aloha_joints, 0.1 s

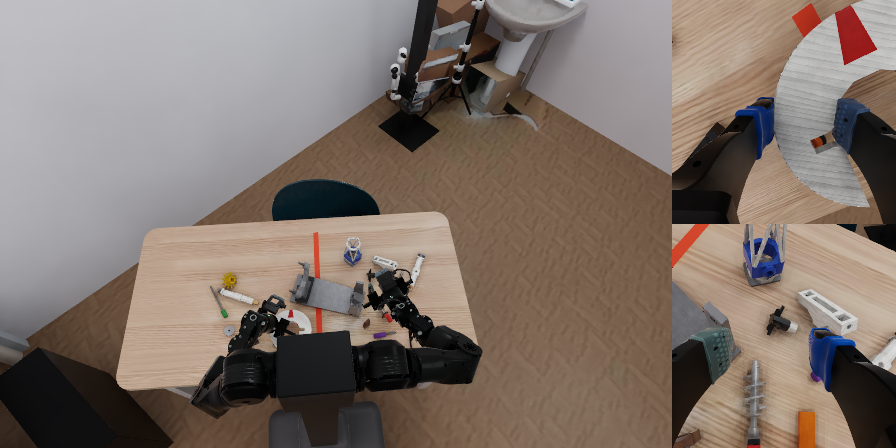R joints 12 69 -47 100 51 -14 1, 307 -200 149, 77 20 -60, 36 -92 15, 52. L joints -2 -34 26 101 -30 -1 63, 224 132 71, 25 -16 -95, -48 -87 2, 39. Camera -162 -38 1334, 50 -3 -86, -8 -100 -1
[-0.041, -0.585, 0.460, 1.763, -0.531, -0.023, 1.095, 0.41, 0.208, 1.198, -0.824, 1.745, 0.891, -0.252, 0.015, 0.54]

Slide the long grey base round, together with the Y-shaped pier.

[-0.034, -0.593, 0.364, 1.738, -0.554, 0.065, 1.078, 0.00, 0.298, 1.098, -0.848, 1.825, 0.839, -0.430, -0.261, 0.53]
